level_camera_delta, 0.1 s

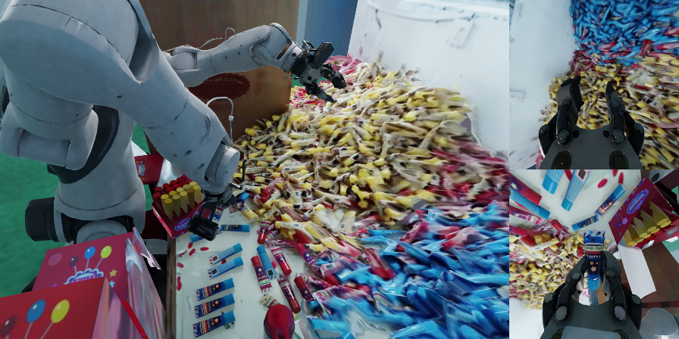R -97 532 547, -3 91 41, -92 -19 35, 21. L 241 295 768, 79 45 -41, -61 64 -47, 41. Camera 735, 0 60 80, 100 0 0

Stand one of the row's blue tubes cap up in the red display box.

R500500500500500500489 L482489459494509502499
